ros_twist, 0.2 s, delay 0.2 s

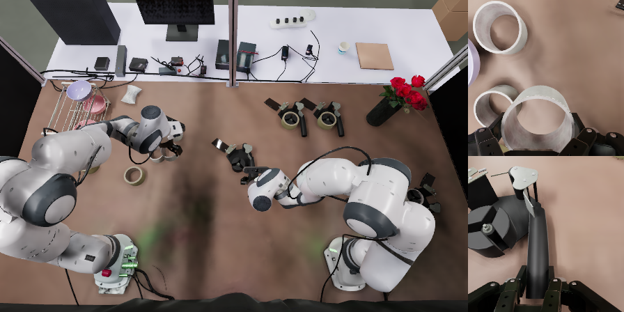R 362 -104 25, 56 1 -83, 2 -100 0, 32. L 464 317 112, -1 3 -100, -43 -90 -2, 85. Camera 3 3 1182, 38 -1 -92, 1 -100 1

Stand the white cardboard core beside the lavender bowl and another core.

right_twist: {linear: {x: 0.000, y: 0.000, z: 0.000}, angular: {x: 0.00, y: 0.00, z: 0.00}}
right_gripper: {position: 0.000}
left_twist: {linear: {x: 0.034, y: 0.277, z: -0.006}, angular: {x: 0.01, y: 0.00, z: 0.02}}
left_gripper: {position: 0.045}
